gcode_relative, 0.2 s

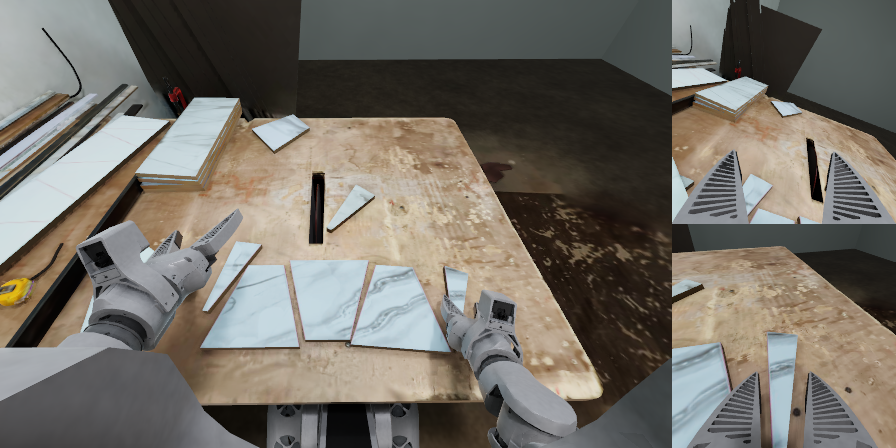R 173 -267 33, 74 -21 -65, -27 -96 0, 62. L 226 267 251, 94 2 -34, 13 -94 31, 119. Base. Head 0 48. Camera -107 24 635, 66 0 -75, 0 -100 0

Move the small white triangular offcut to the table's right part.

T1 G91 G1 X0.5 Y1.9 Z-7.6 A0.2 B0.0 C0.1 S62.6
